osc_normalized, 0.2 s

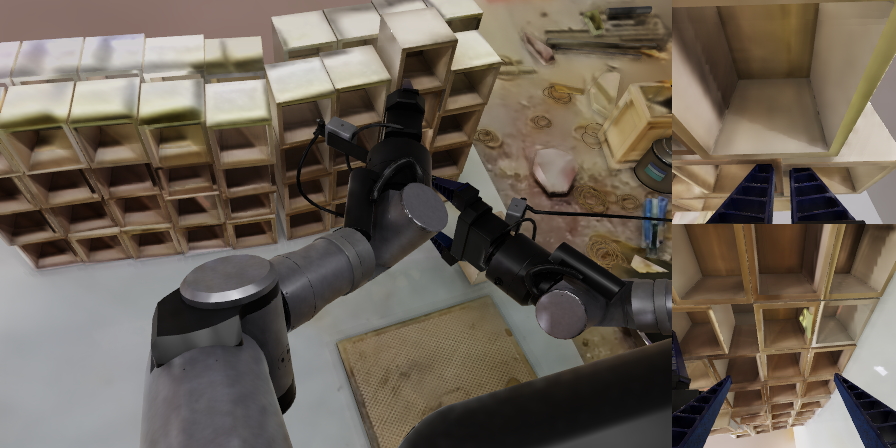R 504 -137 148, 94 32 -13, -12 -4 -99, 103. L 613 -114 311, 93 -36 0, 0 0 100, 14. Camera 51 188 806, 55 -20 -81, -29 -96 4

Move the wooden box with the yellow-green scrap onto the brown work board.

[0.168, -0.044, 0.078, 0.042, -0.033, -0.067, -1.00, 0.000, 0.000, 0.000, 0.000, 0.000, 0.000, 1.00]
